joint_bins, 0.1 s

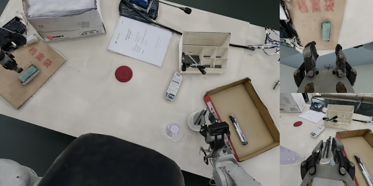R joints -33 -2 -14 -120 -24 14 -30, 376 -259 142, 85 46 -26, 47 -88 0, 28. L joints 7 -8 1 -72 6 -34 -71, 347 601 148, 0 0 -100, -39 -92 0, 60. Camera 191 -23 1012, 22 7 -97, 29 -96 0

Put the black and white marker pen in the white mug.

127 138 127 124 125 124 125 61 128 128 128 128 128 128 128 127
